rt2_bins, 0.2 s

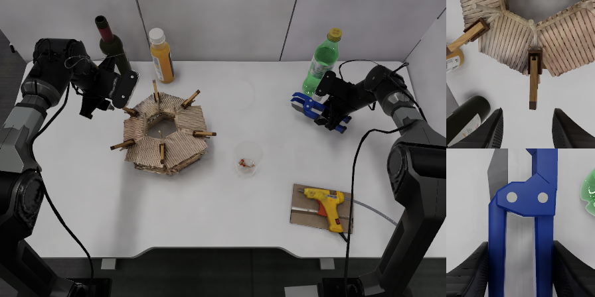R 473 -281 59, 19 34 -92, 88 -48 0, 47. L 434 253 185, 25 -7 -96, -89 38 -26, 40. Camera -5 -8 859, 42 0 -91, 1 -100 0

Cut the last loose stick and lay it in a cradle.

0 128 128 116 128 128 128 135 128 128 128 128 128 128 152
